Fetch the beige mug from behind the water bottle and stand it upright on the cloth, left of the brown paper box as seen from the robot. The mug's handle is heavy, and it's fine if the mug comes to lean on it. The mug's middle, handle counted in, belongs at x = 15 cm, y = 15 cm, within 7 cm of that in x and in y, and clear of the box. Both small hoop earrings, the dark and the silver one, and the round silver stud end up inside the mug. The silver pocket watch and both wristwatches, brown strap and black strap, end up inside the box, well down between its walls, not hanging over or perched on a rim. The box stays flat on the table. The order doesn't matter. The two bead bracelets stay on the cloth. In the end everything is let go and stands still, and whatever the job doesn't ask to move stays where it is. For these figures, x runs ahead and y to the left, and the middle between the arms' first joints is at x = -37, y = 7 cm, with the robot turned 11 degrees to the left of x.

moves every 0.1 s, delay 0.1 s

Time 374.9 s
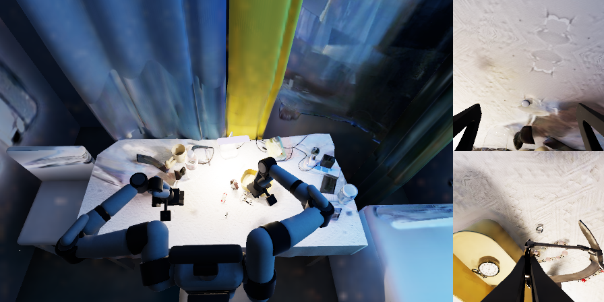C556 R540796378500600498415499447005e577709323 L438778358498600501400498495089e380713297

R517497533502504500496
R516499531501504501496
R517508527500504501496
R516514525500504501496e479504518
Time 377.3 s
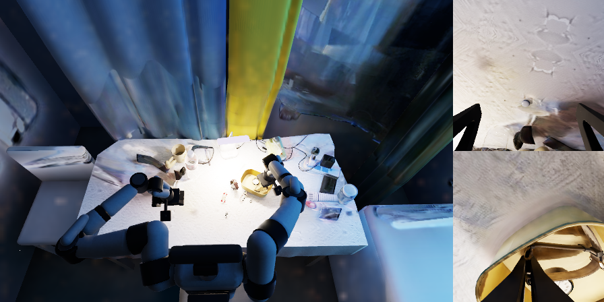C556 R554812397501600498410500457005e559715336 L438778358498600501400498495089e380713297

R498499502
hold
hold
hold
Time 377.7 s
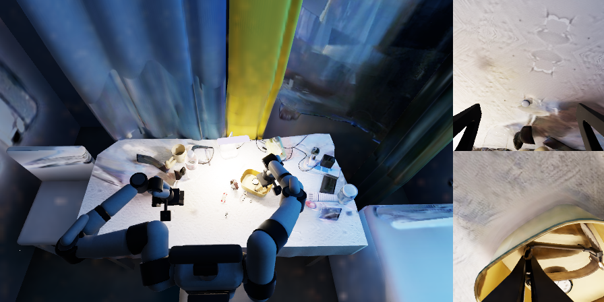C556 R554812398501600498410500457004e559715337 L438778358498600501400498495089e380713297

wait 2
R500500500500500500514
R500500500500500500513
R500500500500500500510
hold
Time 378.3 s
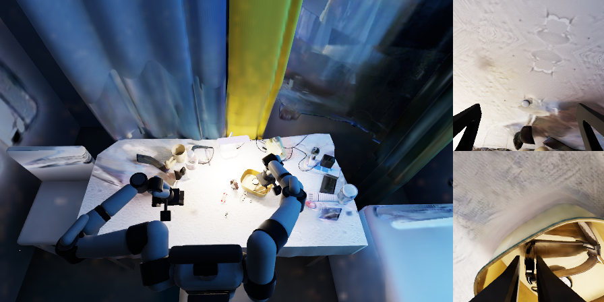C556 R554812398501600499410500457015e559715337 L438778358498600501400498495089e380713297

hold
hold
R500493500
R500486500
R497475500
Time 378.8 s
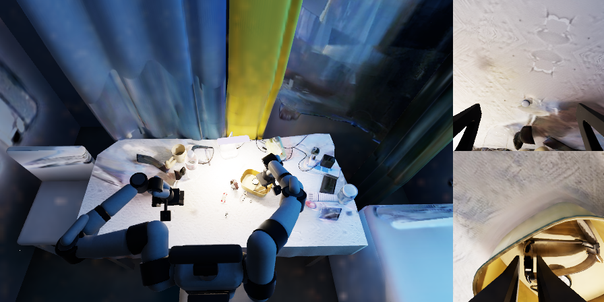C556 R553811398500600499410500456015e559715336 L438778358498600501400498495089e380713297

R498468499
R494467498
R488469498
R478476498
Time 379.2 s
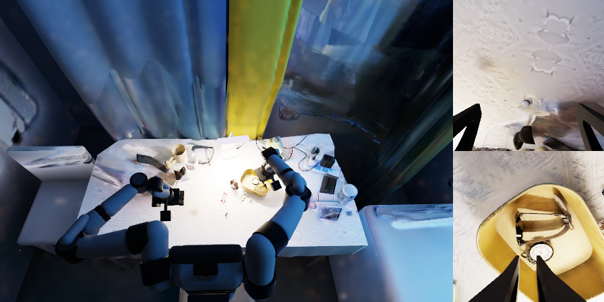C556 R548799399500600499410499456015e561708335 L438778358498600501400498495089e380713297

R473482498
R469490498500501500500
R464495499
R461498498499500500523
